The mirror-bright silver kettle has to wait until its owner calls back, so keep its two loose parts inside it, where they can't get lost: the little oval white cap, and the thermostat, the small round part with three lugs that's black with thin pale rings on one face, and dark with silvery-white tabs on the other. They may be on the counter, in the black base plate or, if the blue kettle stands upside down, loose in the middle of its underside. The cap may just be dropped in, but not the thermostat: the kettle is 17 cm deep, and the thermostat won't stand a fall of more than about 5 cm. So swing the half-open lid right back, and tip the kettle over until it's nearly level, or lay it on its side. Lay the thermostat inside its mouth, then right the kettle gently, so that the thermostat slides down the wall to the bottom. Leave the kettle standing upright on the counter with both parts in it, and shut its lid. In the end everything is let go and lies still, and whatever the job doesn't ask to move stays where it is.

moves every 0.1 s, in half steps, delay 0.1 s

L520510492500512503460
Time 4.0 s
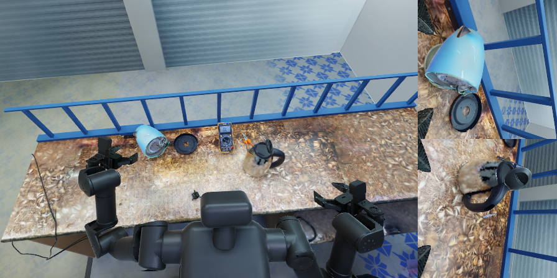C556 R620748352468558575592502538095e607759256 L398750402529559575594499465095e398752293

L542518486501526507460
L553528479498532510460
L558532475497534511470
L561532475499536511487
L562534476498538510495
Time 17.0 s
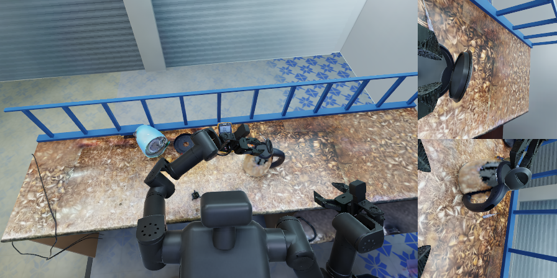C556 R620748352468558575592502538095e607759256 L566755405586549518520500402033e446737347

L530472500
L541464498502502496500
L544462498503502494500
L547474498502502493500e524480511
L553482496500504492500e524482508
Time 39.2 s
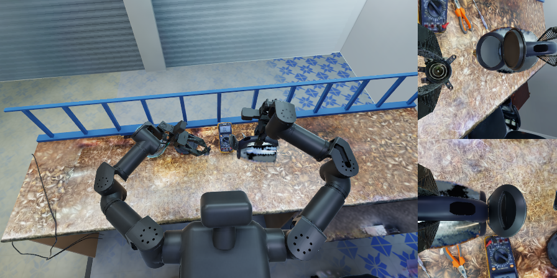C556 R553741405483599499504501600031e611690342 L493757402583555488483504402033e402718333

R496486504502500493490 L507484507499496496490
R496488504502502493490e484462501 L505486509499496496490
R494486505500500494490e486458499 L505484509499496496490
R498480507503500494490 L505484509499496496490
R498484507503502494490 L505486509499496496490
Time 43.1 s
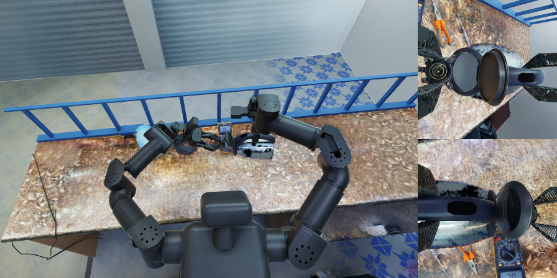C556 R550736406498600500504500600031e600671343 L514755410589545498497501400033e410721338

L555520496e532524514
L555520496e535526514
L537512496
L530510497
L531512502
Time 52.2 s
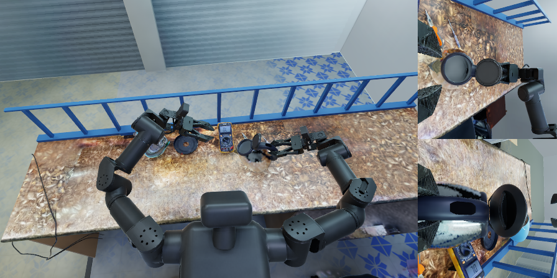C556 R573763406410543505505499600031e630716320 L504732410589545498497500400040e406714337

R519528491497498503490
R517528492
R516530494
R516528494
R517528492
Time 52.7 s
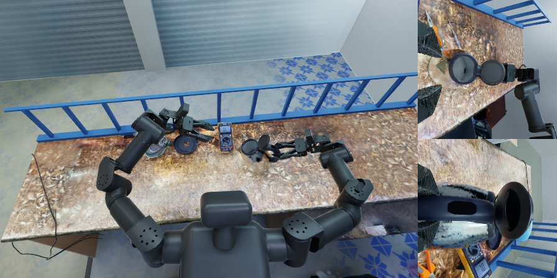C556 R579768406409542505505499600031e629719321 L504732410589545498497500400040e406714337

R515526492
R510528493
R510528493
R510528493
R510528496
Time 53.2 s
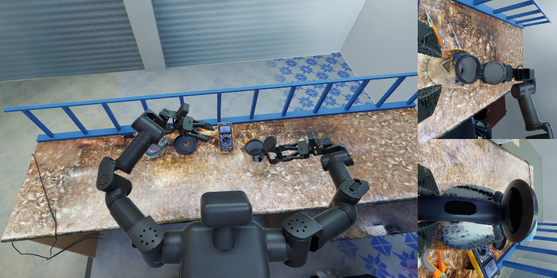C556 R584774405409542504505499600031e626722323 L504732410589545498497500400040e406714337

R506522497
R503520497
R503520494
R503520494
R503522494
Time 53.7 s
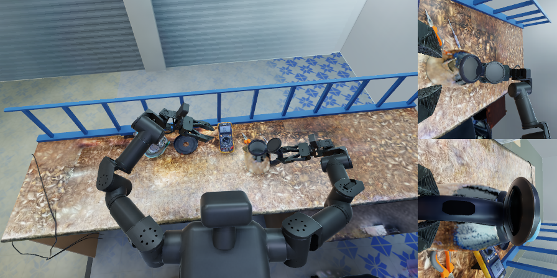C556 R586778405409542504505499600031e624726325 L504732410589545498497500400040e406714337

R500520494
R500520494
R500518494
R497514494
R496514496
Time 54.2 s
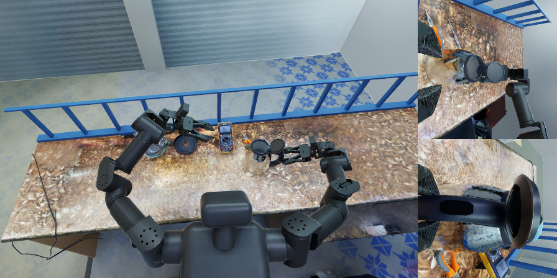C556 R588781405409542505505499600031e621728327 L504732410589545498497500400040e406714337

R497514494
R497514494
R497514494
R497514494
R495514494
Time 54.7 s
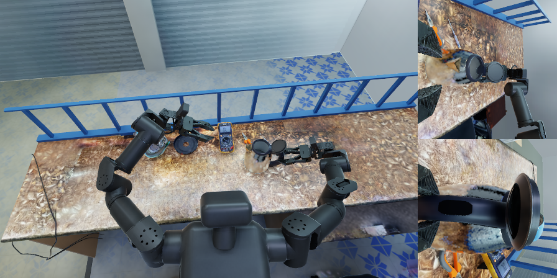C556 R589783405409542505505499600030e619729329 L504732410589545498497500400040e406714337

R495514494
R496512493
R496512493
R497512494
R497512494
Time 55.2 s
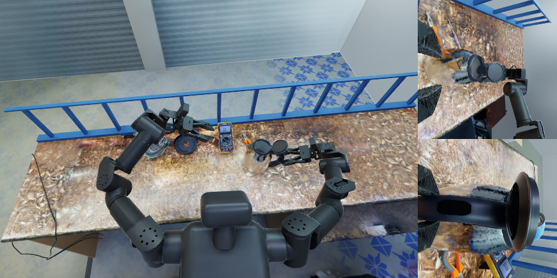C556 R589784405409542505505499600030e618730330 L504732410589545498497500400040e406714337

R495512494
R495512494
R497512494
R497512494
R496512496
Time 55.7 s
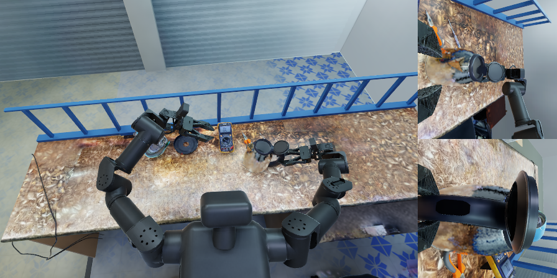C556 R590785405409541504505499600030e615732331 L504732410589545498497500400040e406714337

R496512496
R495512494
R496512493
R498512491
R498512491
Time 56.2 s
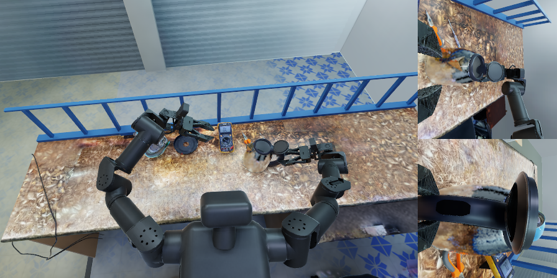C556 R589785405409541505505499600030e614732332 L504732410589545498497500400040e406714337

R498512491
R498512491
R498512491
R498512491
R499506496499500501520
R500500500500500500520
R500500500500500500518
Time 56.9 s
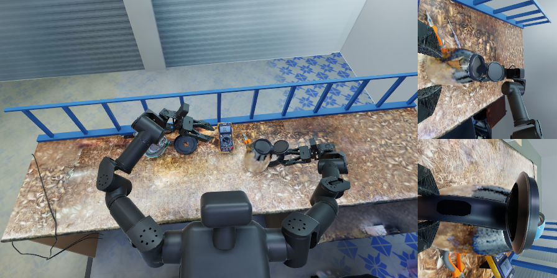C556 R589786406409541505505499600036e615732332 L504732410589545498497500400040e406714337

R499500499500498500508
R519480494500506500500
R534456493500514500500e581456435
R545426481496516498500
R535408482496516498500
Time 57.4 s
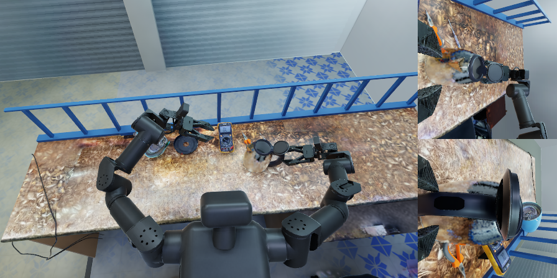C556 R594779406409541512513499599049e623727325 L504732410589545498497500400040e406714337

R508398490500512500500
R490404495501510499500
R466420498500502497500
R459432499500498494500
R449442506499498490500
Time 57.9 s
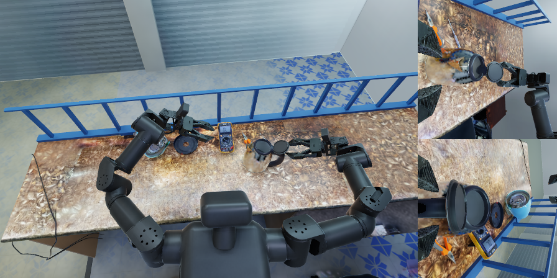C556 R593758406412543520522500598049e636712311 L504732410589545498497500400040e406714337

R447444507498498486500
R453454505499496487500
R462470502501498489500
R467486503499498490500e498502504
R466488501498498491500e497504508
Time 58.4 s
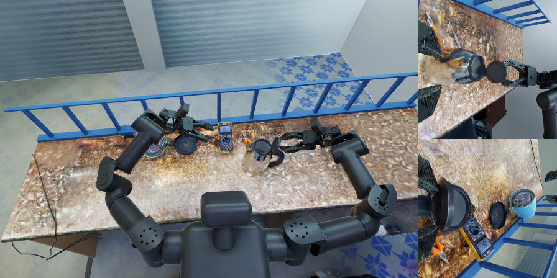C556 R583749408418554519522499597049e637706310 L504732410589545498497500400040e406714337

R465494500496498493500
R466502498496496490500
R464500503499496490500
R462504502498498491500
R463506501496498490500
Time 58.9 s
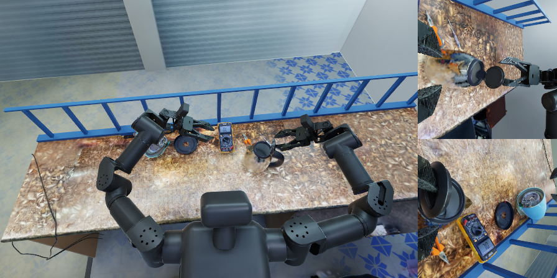C556 R577748409423561518522500598049e636706312 L504732410589545498497500400040e406714337

R466506501498498491500
R475502499499496496500
R480510496497496494500
R482516498496498493500
R478516496496498493500
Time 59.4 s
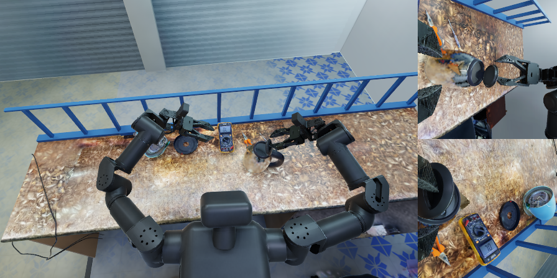C556 R572749410428567517522500598049e634706316 L504732410589545498497500400040e406714337

R479514498497498494500
R482514498497498494500
R483514496497498494500
R485514495
R487514495499498496500
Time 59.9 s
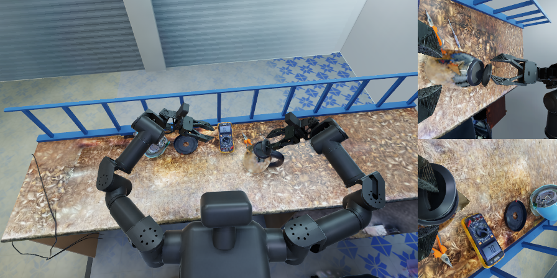C556 R569751411431571516522499598049e633706318 L504732410589545498497500400040e406714337

R489514497497498494500
R490514495
R492516494
R493516493497498497500
R493516493
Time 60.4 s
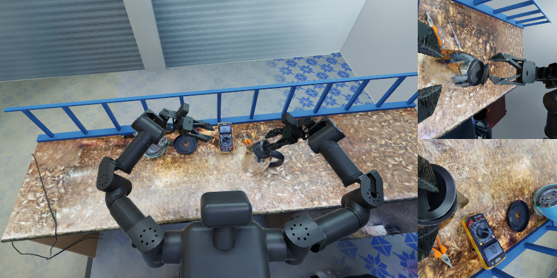C556 R567753412433573516522499598049e632706319 L504732410589545498497500400040e406714337

R495516494496500496500
R497514494
R496514496
R496514496497498497500
R497514494
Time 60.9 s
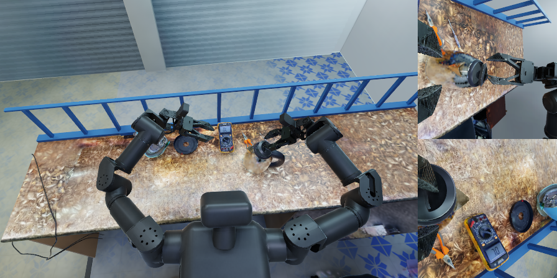C556 R566754412435574515522499598049e632706320 L504732410589545498497500400040e406714337

R497514494
R497512494
R497514494497500497500
R497516494
R496514493497498497500
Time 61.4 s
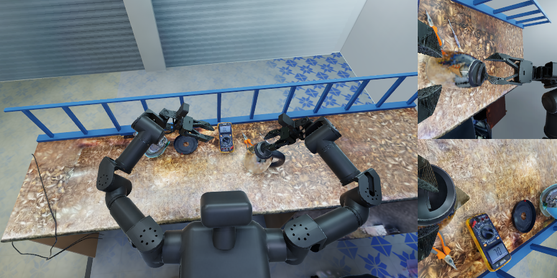C556 R566756412436575515522499598049e631707321 L504732410589545498497500400040e406714337

R495512494
R493508493
R495506494
R495506494
R495506494
R496504496
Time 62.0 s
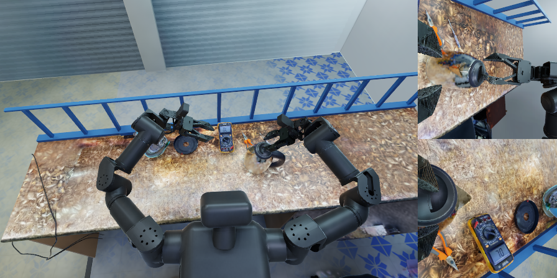C556 R566757412437576514521499598049e631707321 L504732410589545498497500400040e406714337

R497502497
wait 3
R500502503
R501504507
R502506509
R505506509
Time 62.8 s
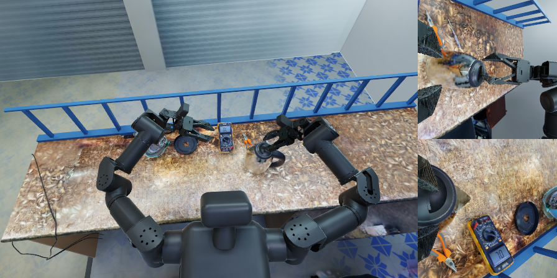C556 R566758412437576514521500598049e631707322 L504732410589545498497500400040e406714337

R504506507
R504506507
R505506506
R507506507
R507506507
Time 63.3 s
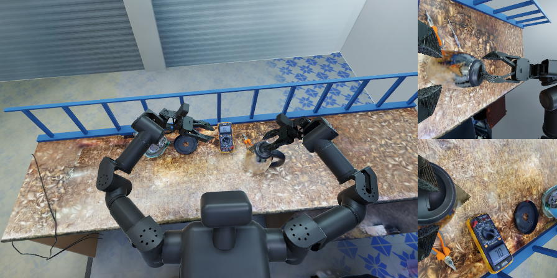C556 R566758413436576513520500598049e630707323 L504732410589545498497500400040e406714337

R507506507
R508504506
R508504506
R510504508
R508504509
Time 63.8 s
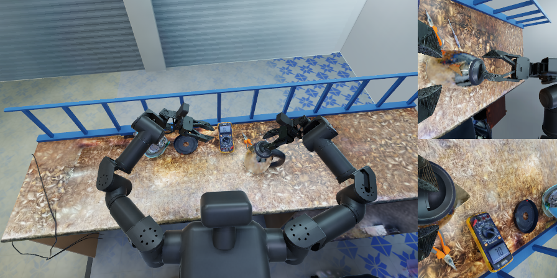C556 R566758414436576513520500598049e629708324 L504732410589545498497500400040e406714337

R507504507
R507504507
R508504506
R508504506
R507504505
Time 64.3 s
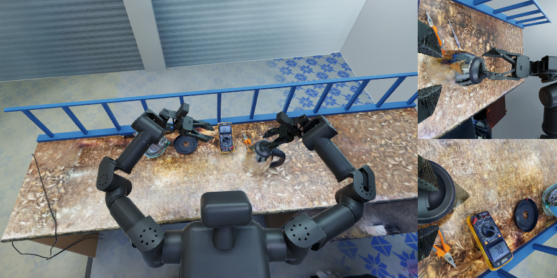C556 R566758416436576513520500598049e629708325 L504732410589545498497500400040e406714337

R506504503
R506504503
R507504502
R506504500
R503504500
R503502500
R503502500
R503502500
hold
R504502502
R504502504
R503502506
R498502504
R498500504
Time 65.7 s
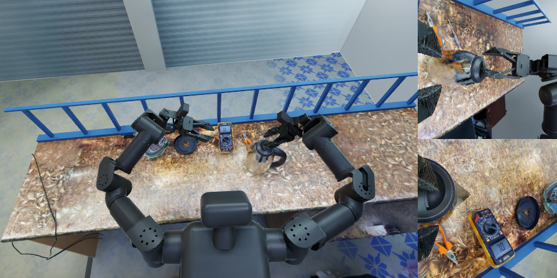C556 R567758417437576514521500598049e628708325 L504732410589545498497500400040e406714337

R498500504
hold
hold
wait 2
R500490500
R500480500
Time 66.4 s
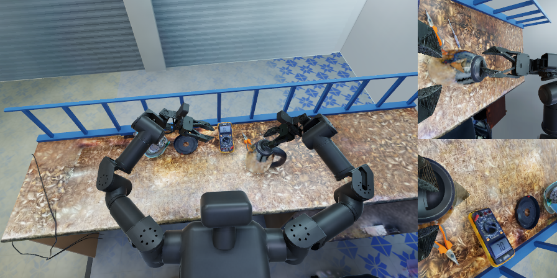C556 R567758417437576514521500598049e628708326 L504732410589545498497500400040e406714337

R506464500
R510450499
R526420498
R536398497
R541388501
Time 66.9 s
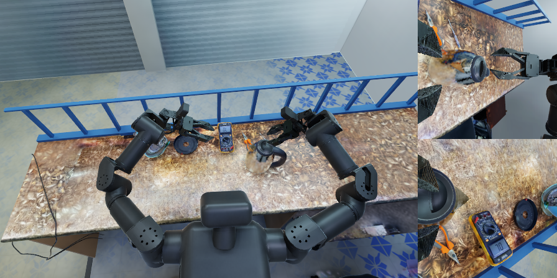C556 R571748416437577512520502598049e628705326 L504732410589545498497500400040e406714337

R538392498
R521430500
R504468504e498502504
R497492500e497508506
R493496498
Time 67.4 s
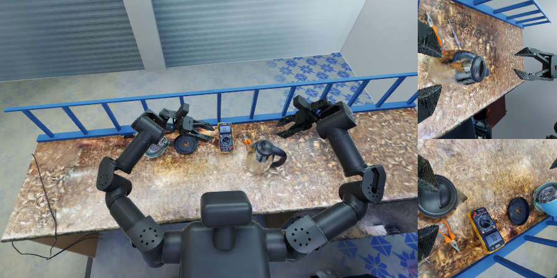C556 R578733416438577514522500598049e629700325 L504732410589545498497500400040e406714337

R493496498
R494496500
R494496500
R497496500
hold
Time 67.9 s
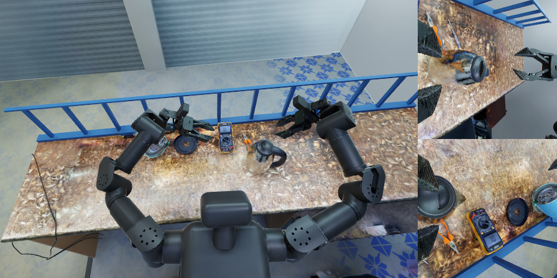C556 R578732415437576514521500598049e629700325 L504732410589545498497500400040e406714337

hold
hold
hold
hold
hold
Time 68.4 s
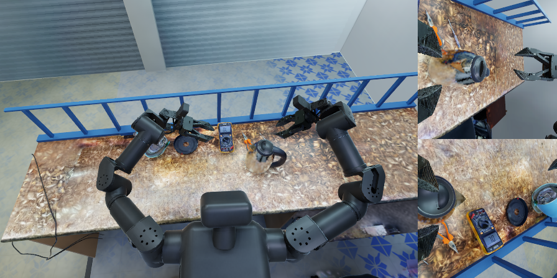C556 R578732415437576514521500598049e629700325 L504732410589545498497500400040e406714337

hold
hold
hold
hold
hold
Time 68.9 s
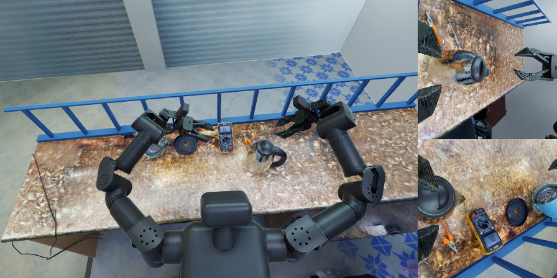C556 R578732415437576514521500598049e629700325 L504732410589545498497500400040e406714337

hold
hold
hold
hold
hold
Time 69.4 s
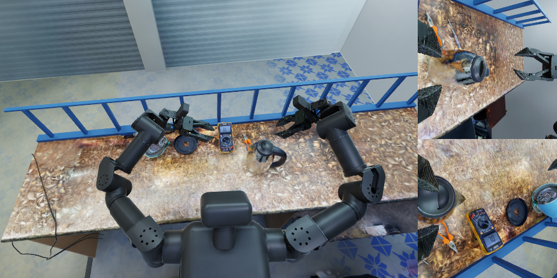C556 R578732415437576514521500598049e629700325 L504732410589545498497500400040e406714337

done
